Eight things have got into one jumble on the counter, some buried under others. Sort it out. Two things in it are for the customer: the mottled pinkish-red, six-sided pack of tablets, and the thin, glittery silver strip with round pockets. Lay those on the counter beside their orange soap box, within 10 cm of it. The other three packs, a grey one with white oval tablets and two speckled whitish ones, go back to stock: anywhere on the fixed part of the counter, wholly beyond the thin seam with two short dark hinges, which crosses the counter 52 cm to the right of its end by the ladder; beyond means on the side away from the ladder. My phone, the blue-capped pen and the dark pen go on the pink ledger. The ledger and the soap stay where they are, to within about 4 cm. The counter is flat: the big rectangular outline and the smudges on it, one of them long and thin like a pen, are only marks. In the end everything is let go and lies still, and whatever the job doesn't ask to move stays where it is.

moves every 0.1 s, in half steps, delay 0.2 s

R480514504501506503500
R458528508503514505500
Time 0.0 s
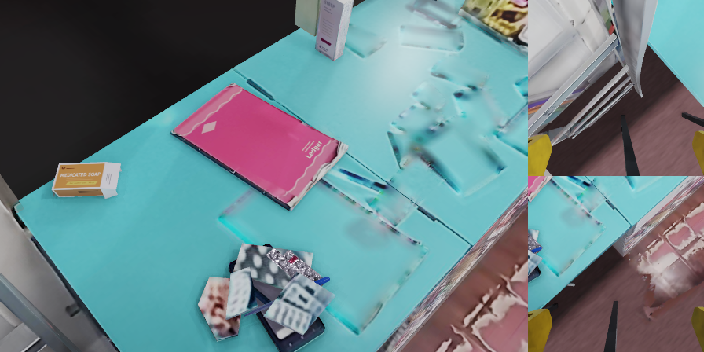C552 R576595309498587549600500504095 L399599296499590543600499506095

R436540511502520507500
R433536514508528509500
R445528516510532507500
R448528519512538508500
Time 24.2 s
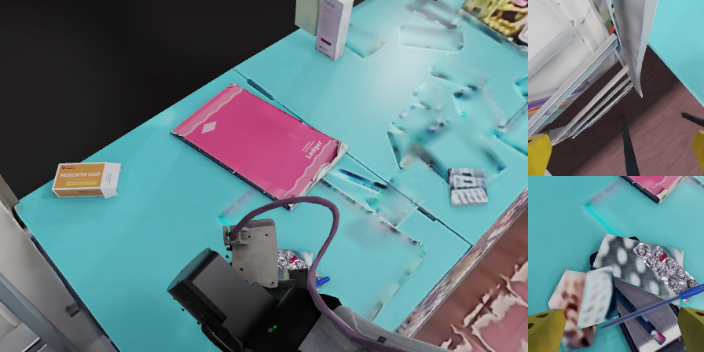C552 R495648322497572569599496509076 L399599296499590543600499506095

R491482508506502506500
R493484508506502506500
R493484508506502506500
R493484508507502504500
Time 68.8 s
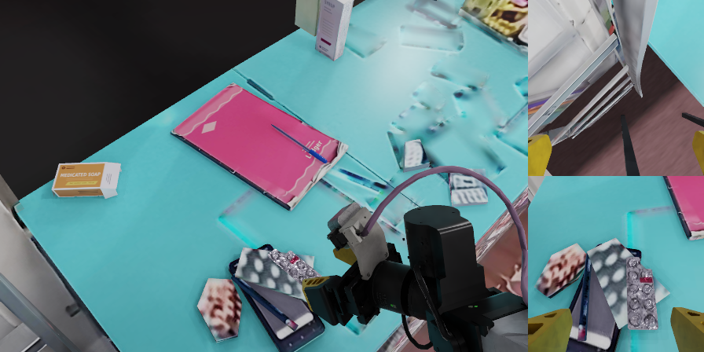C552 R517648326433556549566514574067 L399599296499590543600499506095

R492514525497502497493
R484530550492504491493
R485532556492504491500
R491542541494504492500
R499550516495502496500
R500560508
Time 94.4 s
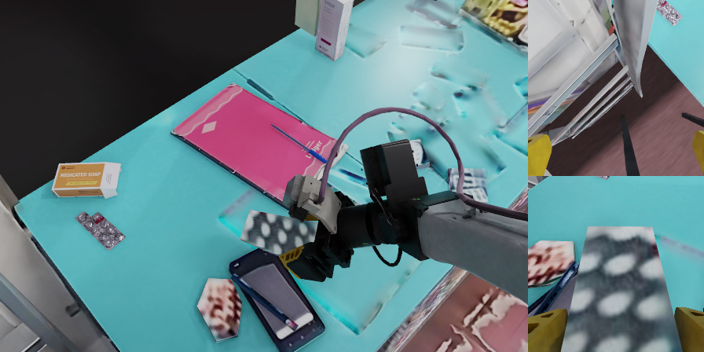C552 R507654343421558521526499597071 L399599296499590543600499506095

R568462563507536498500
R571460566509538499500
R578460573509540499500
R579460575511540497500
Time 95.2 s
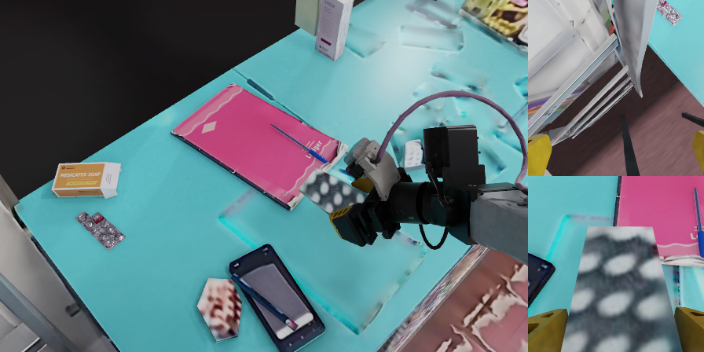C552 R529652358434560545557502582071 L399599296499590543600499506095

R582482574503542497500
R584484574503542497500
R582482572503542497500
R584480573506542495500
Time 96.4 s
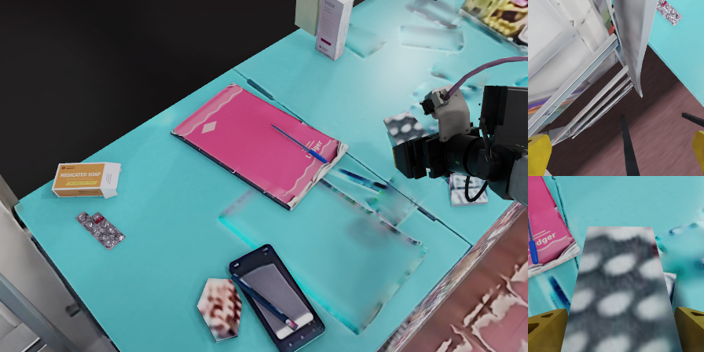C552 R563651386469562572592502538071 L399599296499590543600499506095

R593486557497546495500
R592488554497546497500
R590488553497544497500
R593496552495544496500
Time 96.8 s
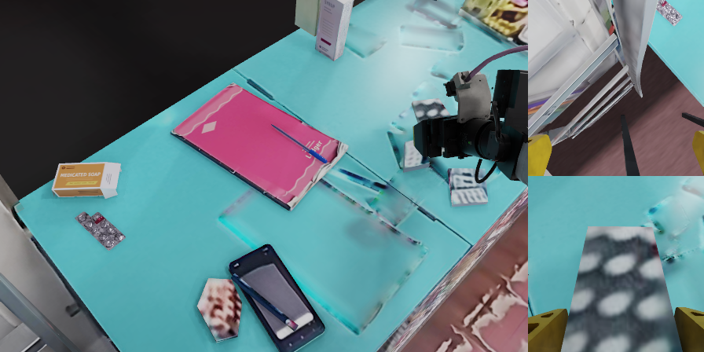C552 R575651396483563576598502520071 L399599296499590543600499506095

R596502549495546496500
R585504537493542496500
R574526525490538497500
R565542520487534496500
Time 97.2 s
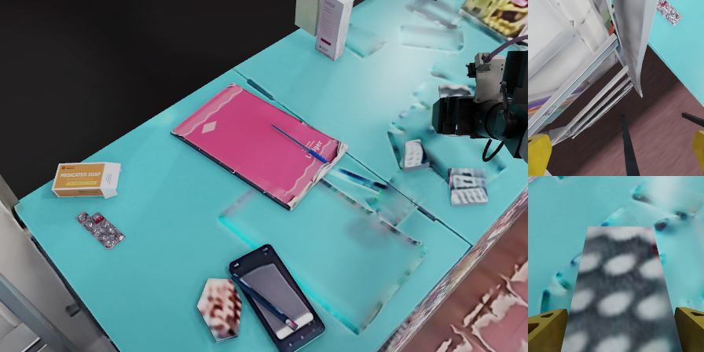C552 R587651405497564577600503501071 L399599296499590543600499506095

R550558509487526496500
R536562499487518496500
R524556489487512496500
R523534495493510496500
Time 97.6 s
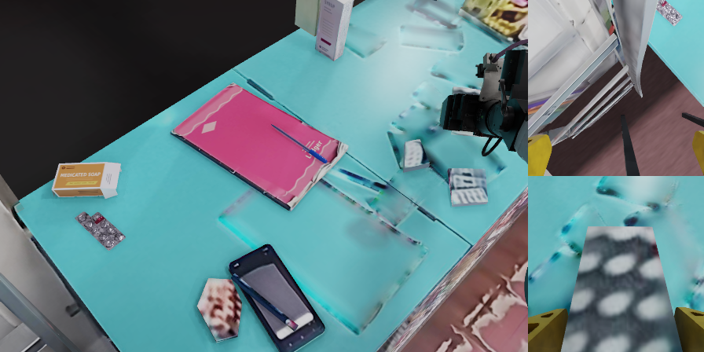C552 R594659409506568573599503489071 L399599296499590543600499506095

R521514500497508495500
R520504504500508494500
R519500506502508494500
R519500506502508494500
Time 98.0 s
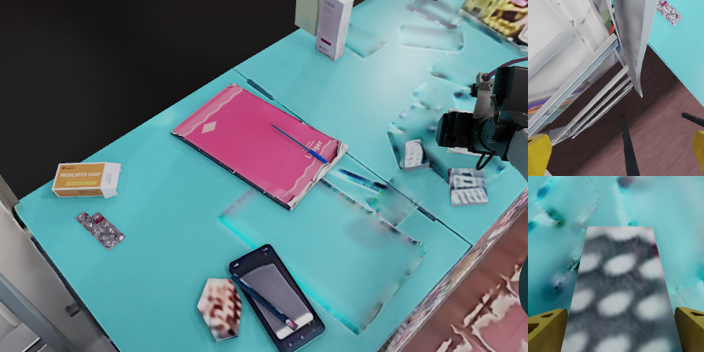C552 R594668407507573568599503487071 L399599296499590543600499506095

R520502504502506494500
R520502504502506494500
R519502506502506494500
R519504506502506494500
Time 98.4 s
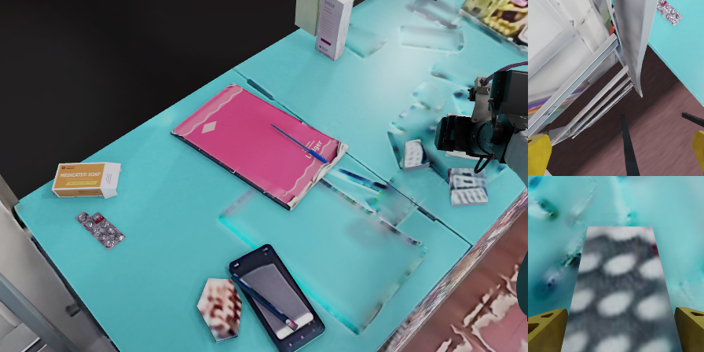C552 R594670407507574567599503486071 L399599296499590543600499506095

R520504504502506494500
R518504503500506494500
R518504502500506494500
R518504502500506494500
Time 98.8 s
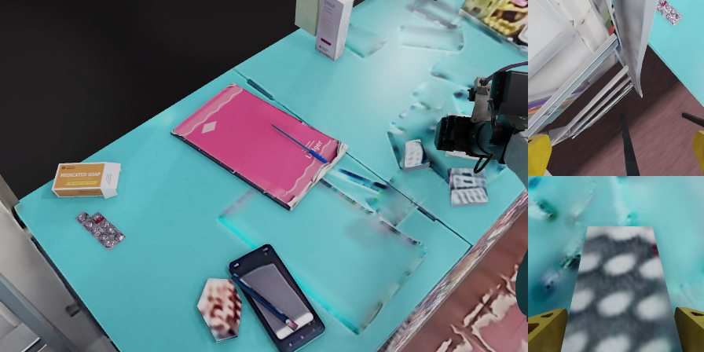C552 R594671407507574567599503486071 L399599296499590543600499506095

R517504499500506494500
R517504499500506494500
R517504499500506494500
R517504499500506494500
R517504499500506494500
R515504500499506496500
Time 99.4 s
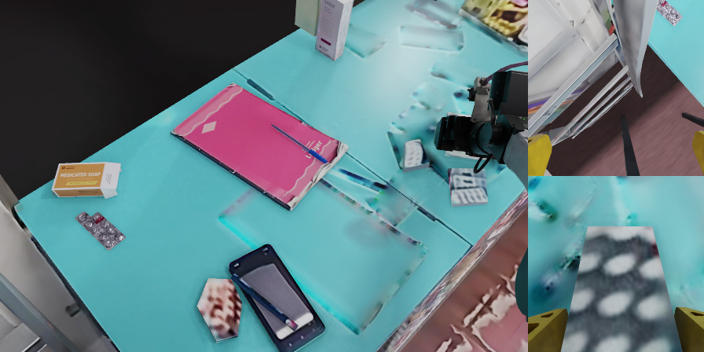C552 R595671408507574567599503486071 L399599296499590543600499506095

R513502500
R508502500
R506502500
R506502500
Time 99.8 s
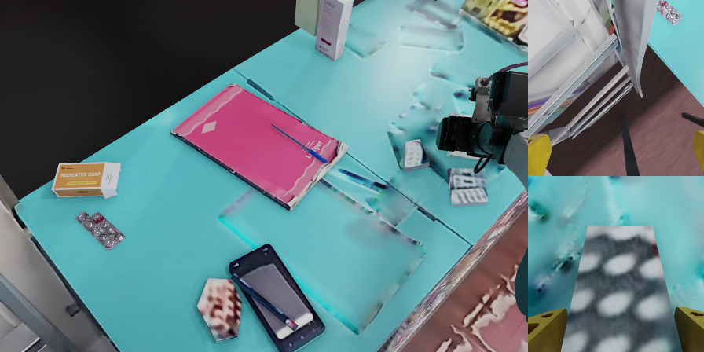C552 R596671408510573567599501485071 L399599296499590543600499506095

R506502500
R506502500
R506502500
R506502500
R506502500
R504500499
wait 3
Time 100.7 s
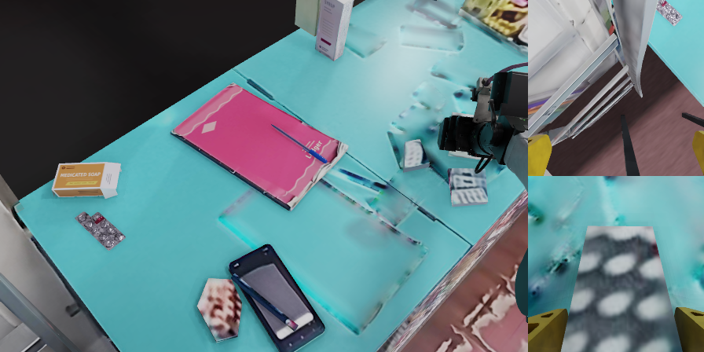C552 R597671408510573567599501484071 L399599296499590543600499506095

hold
R499500497500500500522
R499500497500500500522
R498500499500498500514
hold
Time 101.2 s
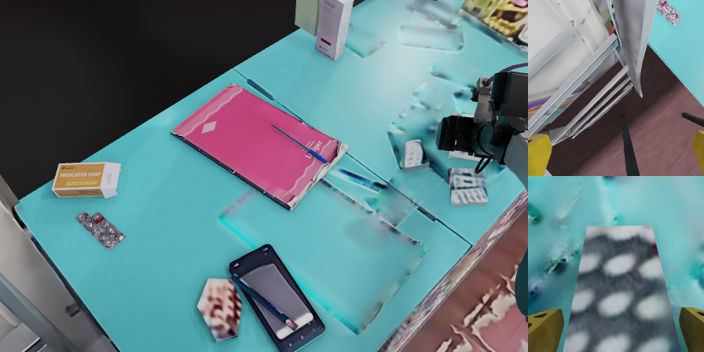C552 R597671408511573567599501483085 L399599296499590543600499506095

R496500499
R494498500
R495470503504498499500
R494444505509498499500
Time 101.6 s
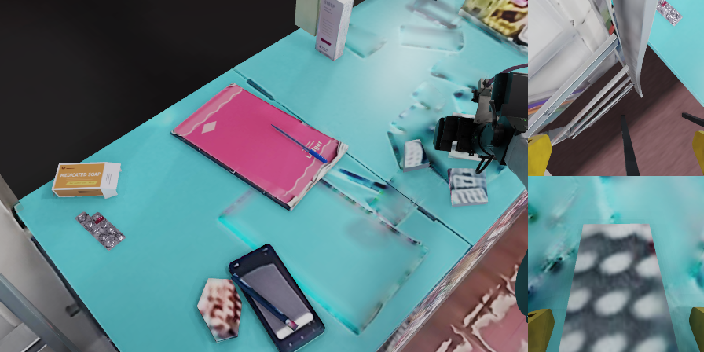C552 R597672408511574567599500483091 L399599296499590543600499506095

R496402507513498498500
R495362509520498496500
R490324505526496496500
R491332508526496496500
R486324504529494494500
R467350485528488496500
R447374462524482497500
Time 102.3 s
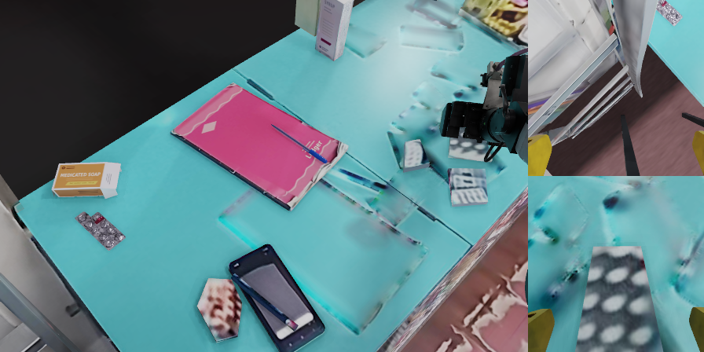C552 R597659407512570570599500483091 L399599296499590543600499506095

R432394449524476497493
R423394459528470498493
R413402462530468497495
R409410461530466499495
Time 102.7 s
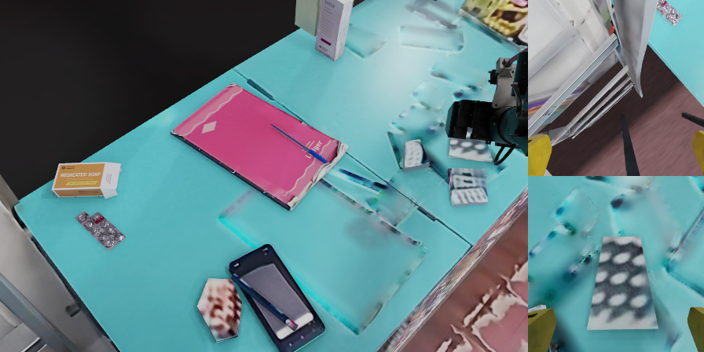C552 R594652398509570571599501486087 L399599296499590543600499506095

R409418457528466498495
R413418456528466498500
R433418475528472498500
R433420473528474498495
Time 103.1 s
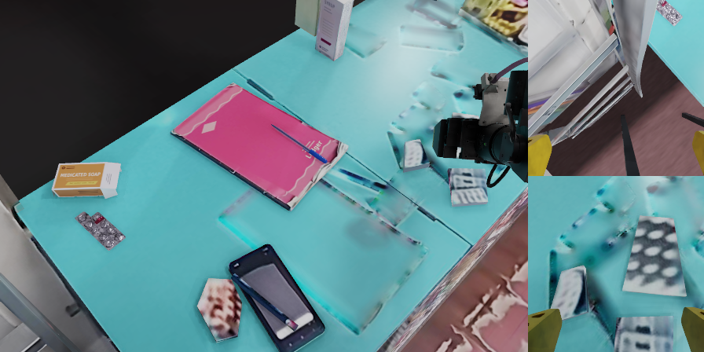C552 R583650388500568573600503498081 L399599296499590543600499506095

R429426465528472498495
R418432447523470499500
R429430465523472499500
R429426467525472500495
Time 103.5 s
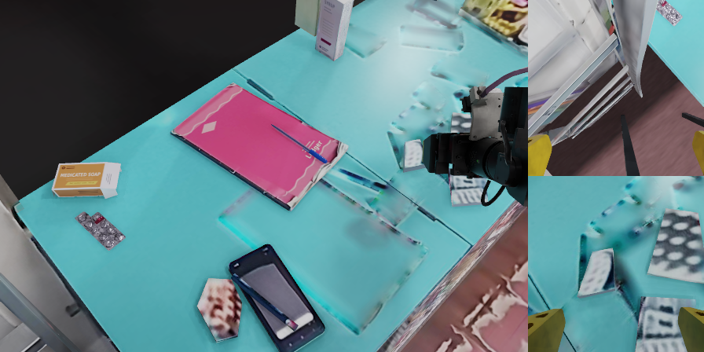C552 R575649380492566575600504507076 L399599296499590543600499506095

R428432461525472500495
R419440443523470501500
R431438459523474501500
R432436462523472499495
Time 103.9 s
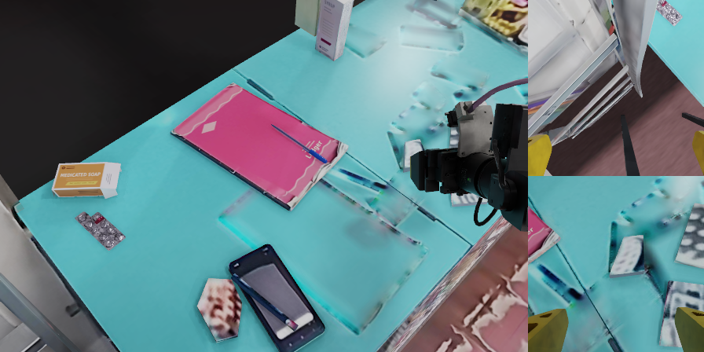C552 R567648372485565575599504516072 L399599296499590543600499506095

R432440458523472499495
R420446439523470501500
R432446456521474500500
R432444458522472503495
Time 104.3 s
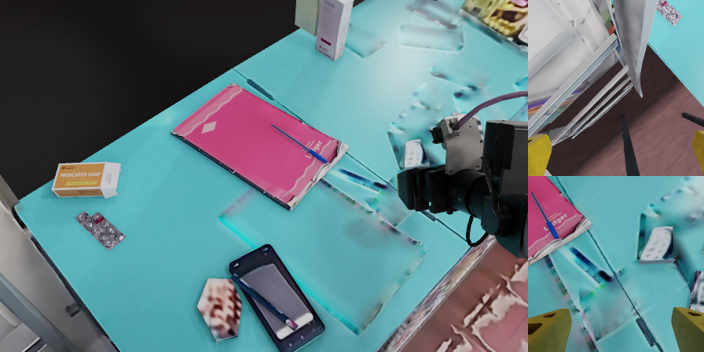C552 R559647364478563574597504526068 L399599296499590543600499506095

R433446454522472503495
R422452436520470502500
R431452451520474502500
R433448454522474503495
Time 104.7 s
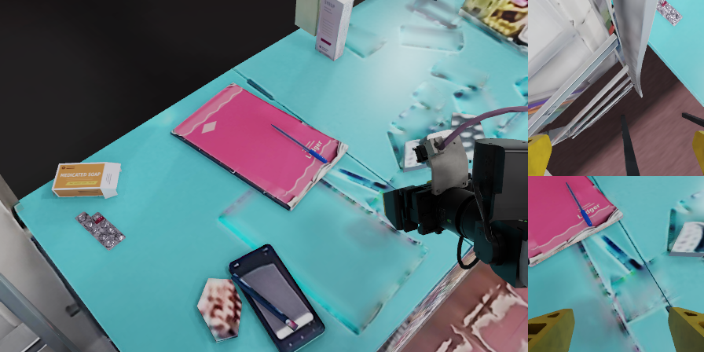C552 R551646356470562573594504535063 L399599296499590543600499506095

R434452450522472503495
R424458434520470502500
R434456450520474502500
R435454452520474504495
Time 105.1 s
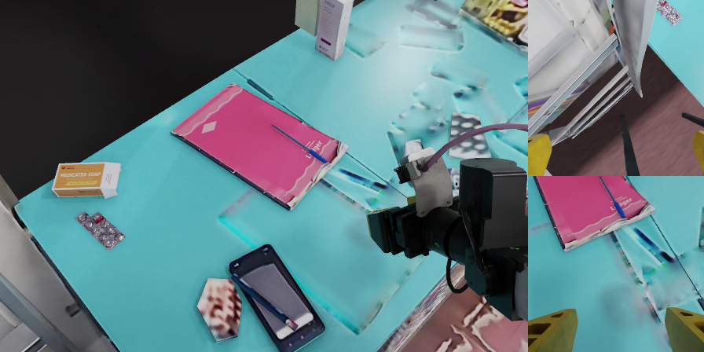C552 R543645348463560571590504543059 L399599296499590543600499506095

R435456448520474504495
R425462432518470503500
R437462447518474503500
R439460447517474505495
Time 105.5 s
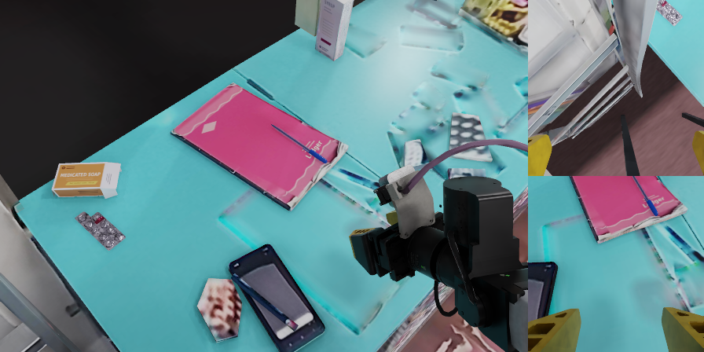C552 R534644340456559568585504552055 L399599296499590543600499506095

R440464443517476505495
R428466429517472505500
R441466446517476505500
R445466449517478505495
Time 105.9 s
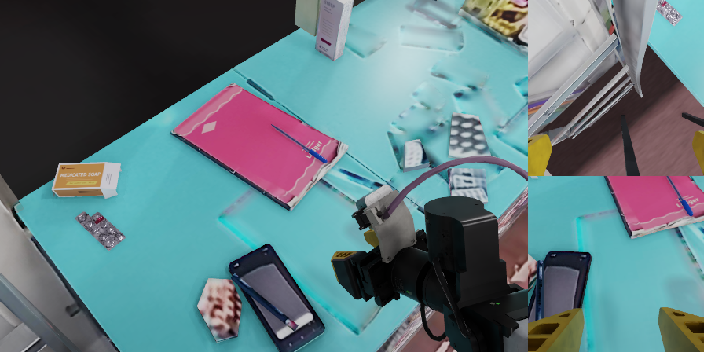C552 R526644331449558564580503560050 L399599296499590543600499506095

R442470444517478505495
R435472433517474505500
R450470451517480507500
R463476463515486507500
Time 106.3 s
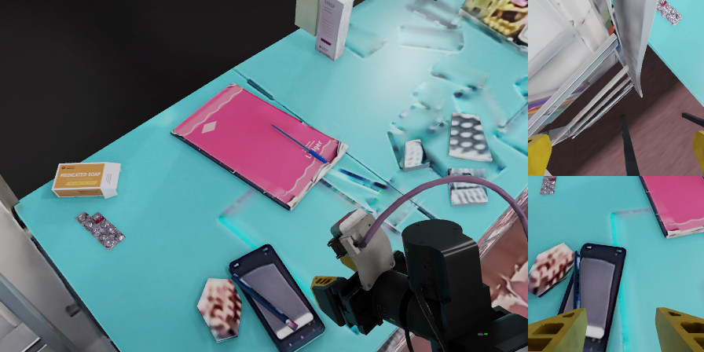C552 R519644324444557560574503567046 L399599296499590543600499506095

R468484469513488506500
R465488464511488506500
R470486470511488506500
R477480478511492506500
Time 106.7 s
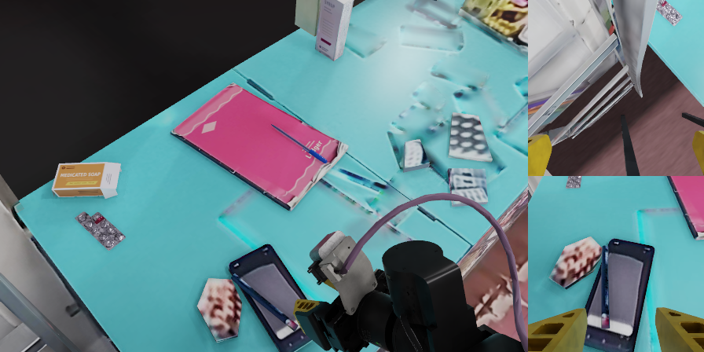C552 R512646316439557555567502574046 L399599296499590543600499506095

R484482484511494506500
R487488488508494507500
R489492488506494506500
R487496488506494506500
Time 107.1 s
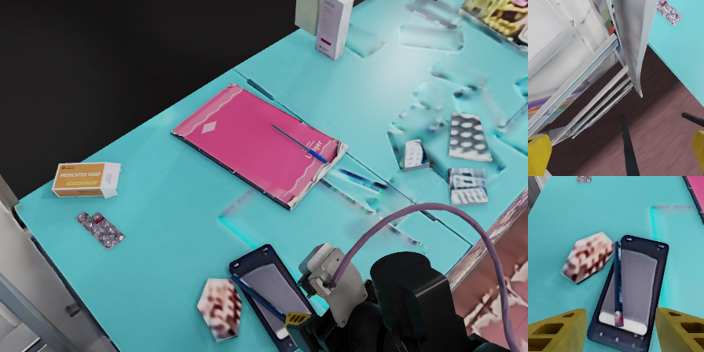C552 R510647314438558553565501576046 L399599296499590543600499506095

R486500485507494504500
R486502485505494504500
R487494488507494504500
R490486493506496506500
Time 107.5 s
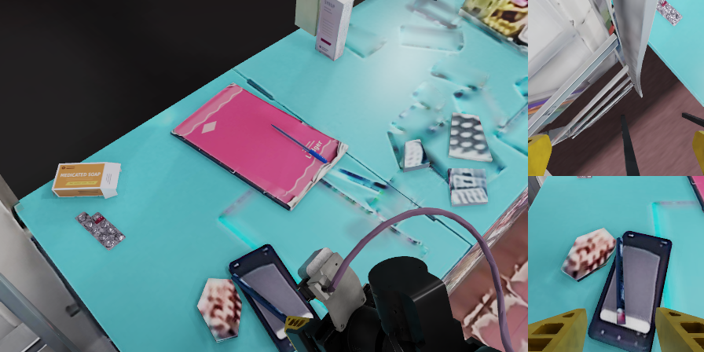C552 R510649313438558552565502576046 L399599296499590543600499506095

R490482493508496507500
R490484493508496507500
R490484493508494507500
R490484491508494507500
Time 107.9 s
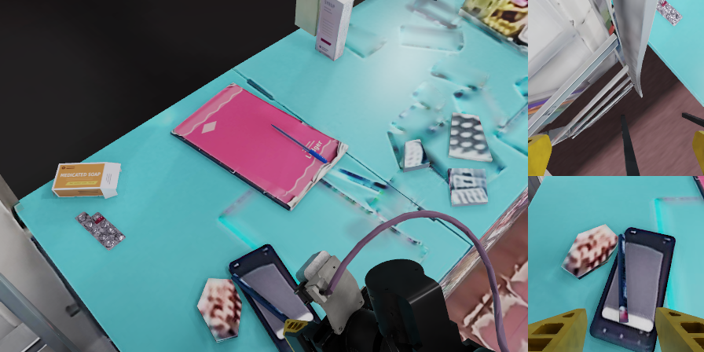C552 R509650312438559552565502576046 L399599296499590543600499506095

R490484491506494506500
R490484491507494504500
R490484491507494504500
R490484491507494504500
R490484491507494504500
R490484491506494506500
R490484491507494504500
R494484494507496504500
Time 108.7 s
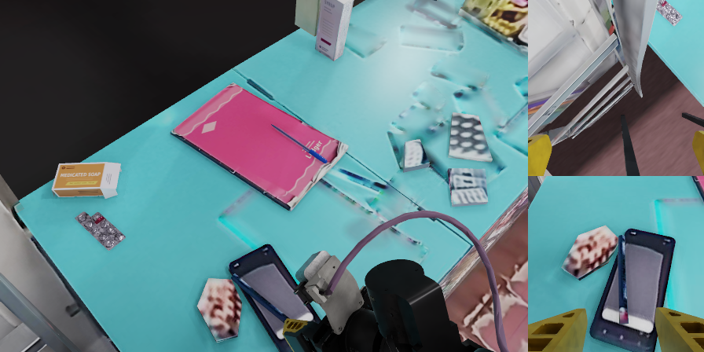C552 R509650312438559552565502576046 L399599296499590543600499506095

R493482496506496506500
R493482496506496506500
R495482496507496504500
R495482496507496504500
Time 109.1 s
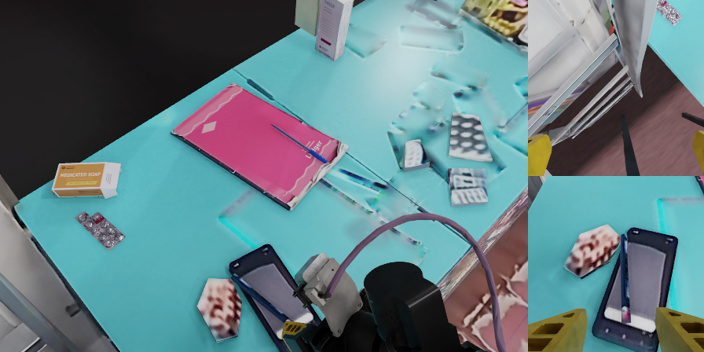C552 R509650312437559551564502576046 L399599296499590543600499506095

R495482496507496504500
R495482496507496504500
R495482496506496506500
R495482496506496506500
R494484498505496504500
R494488498505498504500
R494488498
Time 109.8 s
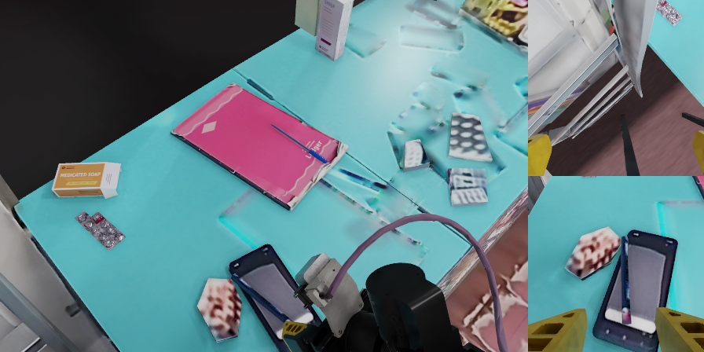C552 R509649312437557552564502577046 L399599296499590543600499506095

R494488498
R496490499
R496490499
R497490497
R479500521505498504489
R462512542506500506489
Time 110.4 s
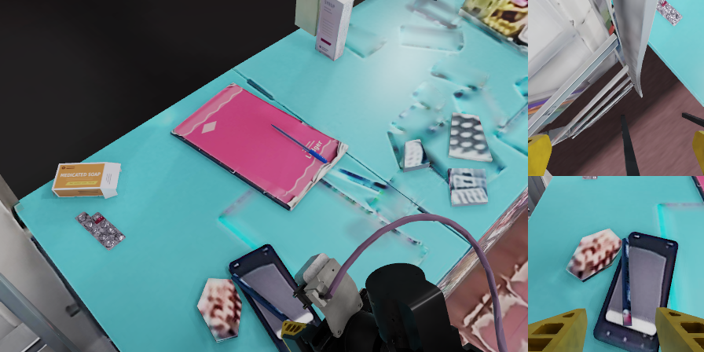C552 R508649312436557552564501577046 L399599296499590543600499506095

R447520563508500509494
R454504555510502509500
R468496542513502511500
R481502528513502511500
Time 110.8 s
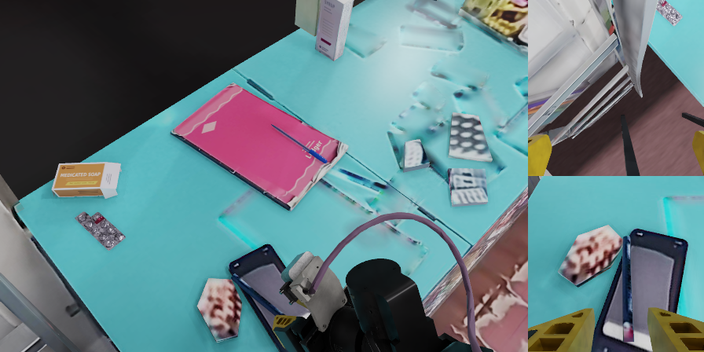C552 R504656315436559550563502577035 L399599296499590543600499506095

R488524519510502507500
R492538512506502506500
R496530505505502506500
R496522505505502506500
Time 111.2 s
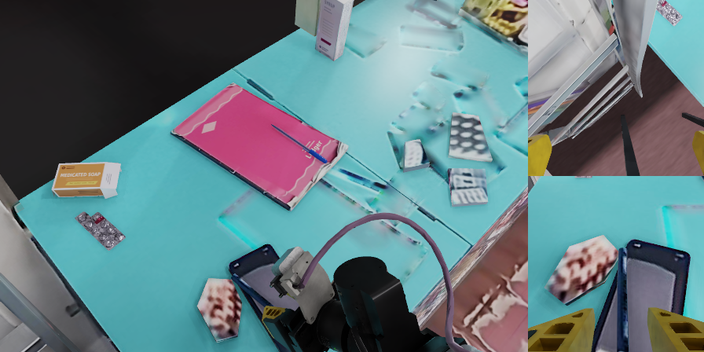C552 R502659319435555553563501577035 L399599296499590543600499506095

R496512507506502506500
R496512507505502504500
R497516503
R497516501
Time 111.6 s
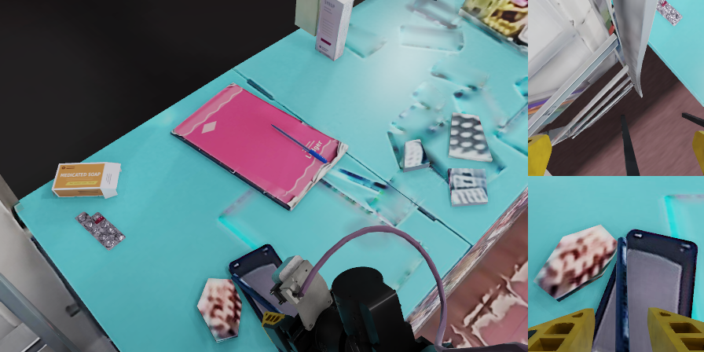C552 R501664319435554553564501577035 L399599296499590543600499506095

R497518501
R500520500
R500520500
R500516500
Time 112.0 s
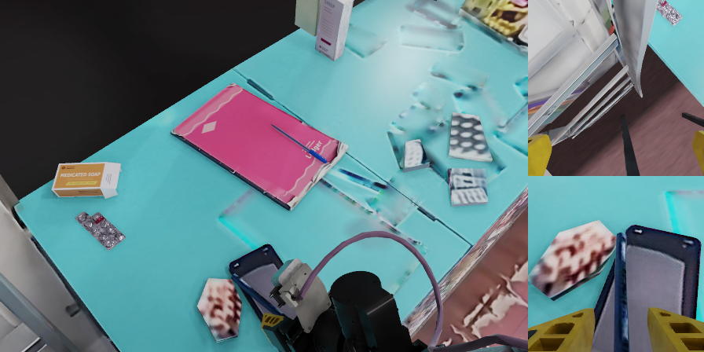C552 R501666320435553554564501577035 L399599296499590543600499506095

R500510500
R500506500
hold
R500504500
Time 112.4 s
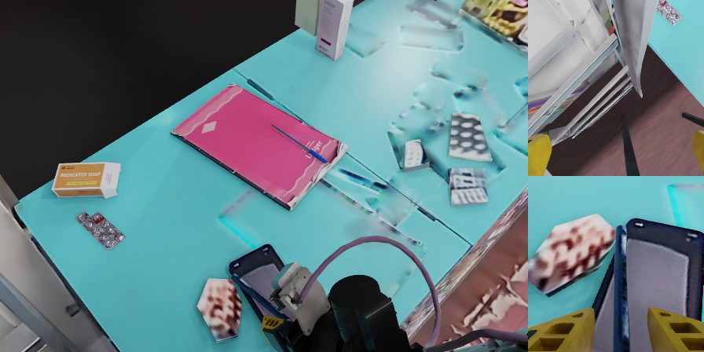C552 R501668320435553554564501577035 L399599296499590543600499506095

R501506498
R501508498
R501508498
R501508498
R501508498
R501506498
R501506498
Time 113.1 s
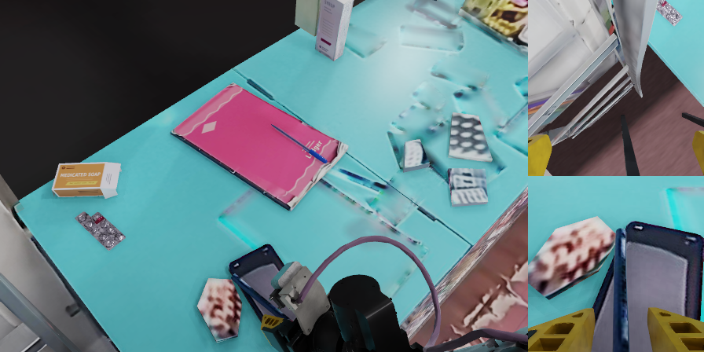C552 R501668320434552554564500577035 L399599296499590543600499506095

hold
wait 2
R501502498500500500494
R501502498500500500494
R501502498500500500489
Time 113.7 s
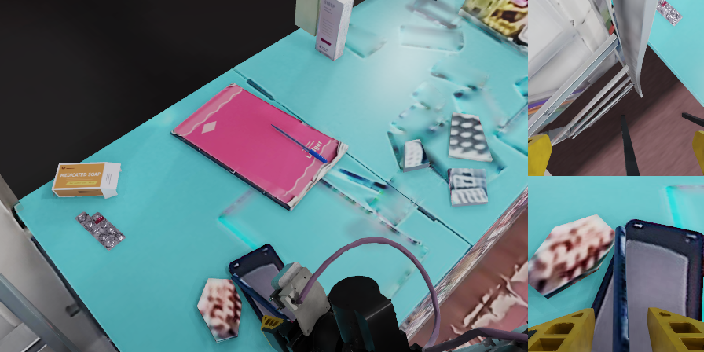C552 R501668320435552555564501577034 L399599296499590543600499506095

R500500500500500500489
R500502500500500500489
R500500500500500500489
R500500500500500500490
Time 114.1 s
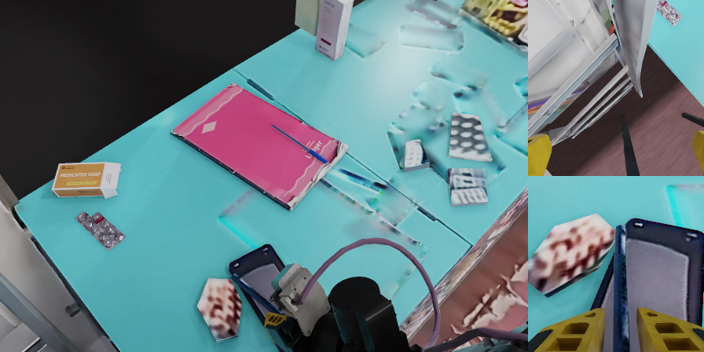C552 R501668320435552555564501577019 L399599296499590543600499506095

R500500500500500500493
R500500500500500500494
R500500500500500500495
R500500500500500500495
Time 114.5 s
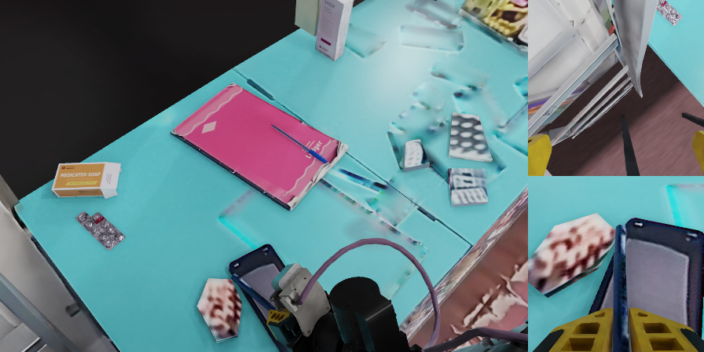C552 R501668320435552555564501577010 L399599296499590543600499506095

R500500500500500500504
hold
hold
hold
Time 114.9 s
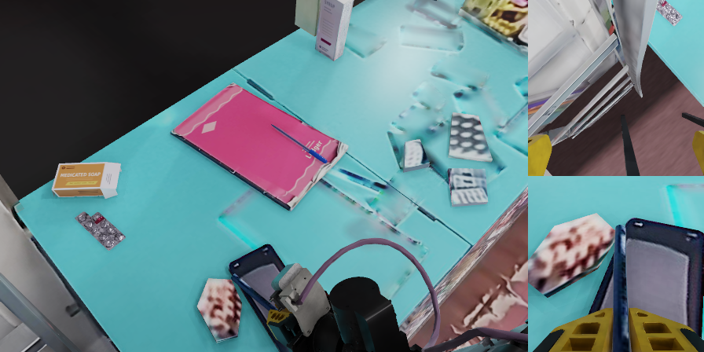C552 R501668320435552555564501577010 L399599296499590543600499506095

R496480505503500503500
R493458510508500507500
R488426519515500511500
R483396528521500515500
R484384550522500515500
R490390566521500513500
R504420581514498509500
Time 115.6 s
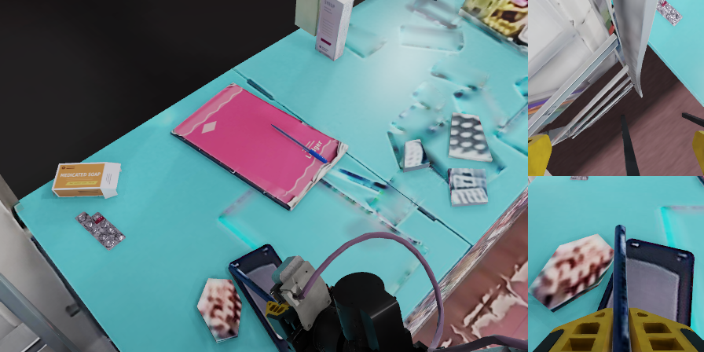C552 R500663321433548557564499577010 L399599296499590543600499506095

R519448586508498502500
R520468576
R517488572499494496500
R518502571495494494500
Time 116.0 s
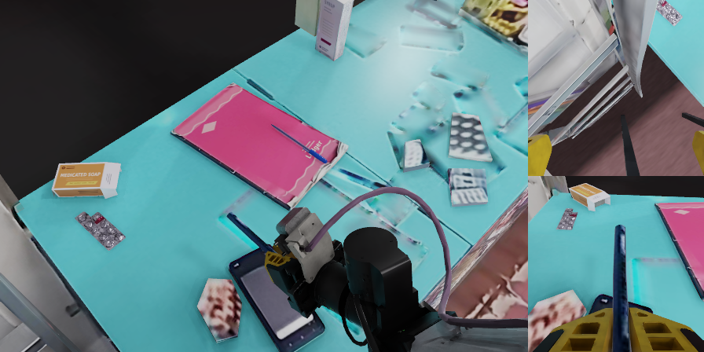C552 R500648335432537563567496575010 L399599296499590543600499506095

R522504576495494494500
R518500556497494495500
R516498555497494495500
R517498560497492495500
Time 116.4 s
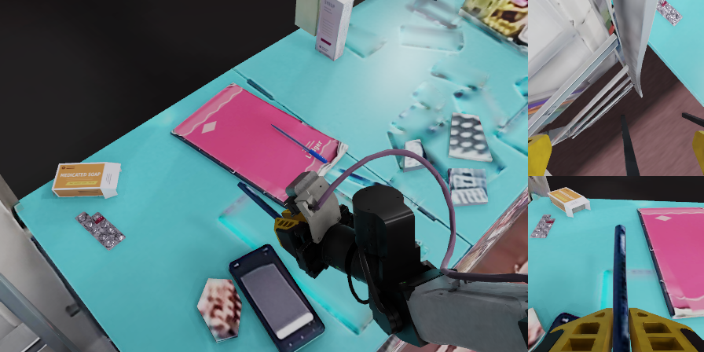C552 R504648348432538563567496574010 L399599296499590543600499506095

R520496577499494496500
R519498558499494497500
R522500557497494497500
R521500561495494496500
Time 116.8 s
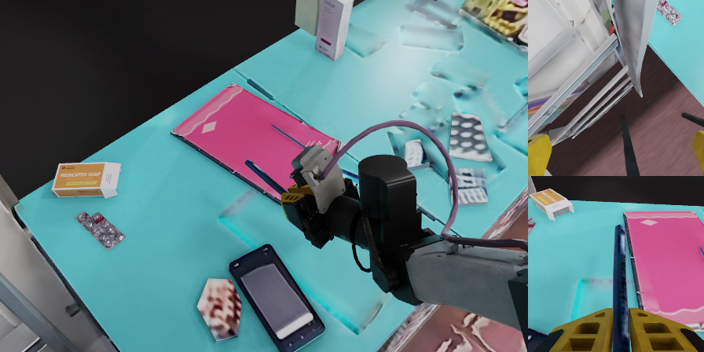C552 R507647359433538563567495574010 L399599296499590543600499506095

R524496579497494495500
R522496557497496495500
R524500556495496496500
R521504559495494496500
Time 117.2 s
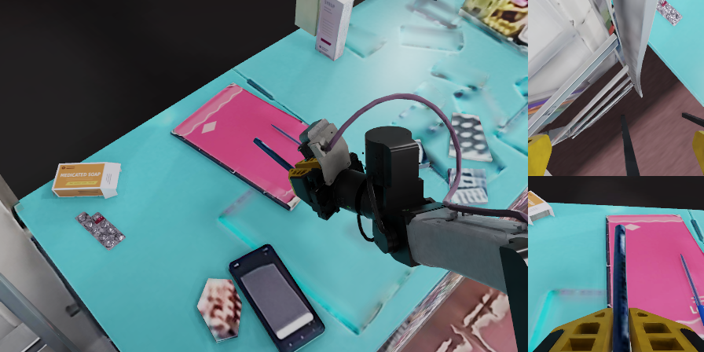C552 R510647370433539563567495574010 L399599296499590543600499506095

R524502577495494496500
R522502555495494496500
R526504552495496496500
R524504558495494496500
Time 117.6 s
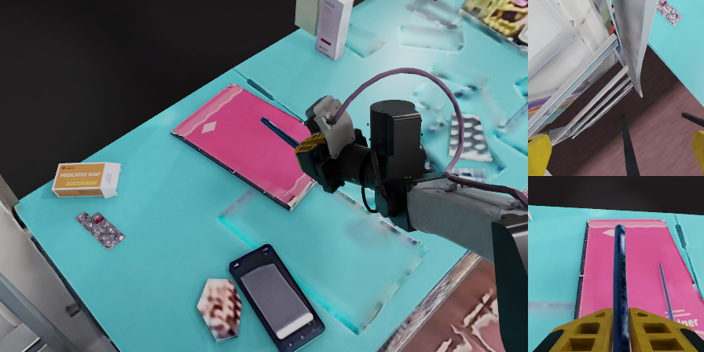C552 R513647382434540563567494574010 L399599296499590543600499506095

R525502575495494496500
R523504553495496496500
R529512549491496495500
R527518553489496496500
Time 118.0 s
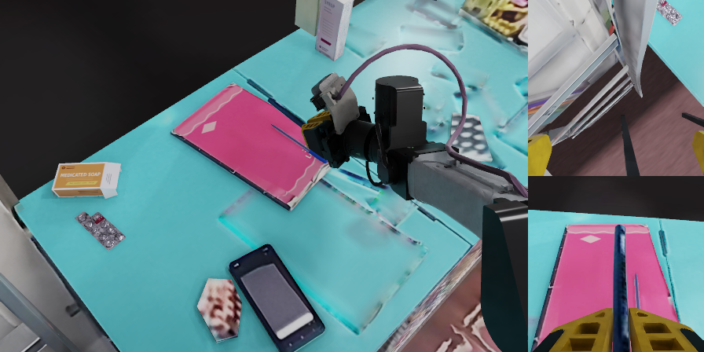C552 R515646392434540563567493574010 L399599296499590543600499506095

R524516558490494497500
R525542546487496496500
R526566531482496497500
R519558514482496497500
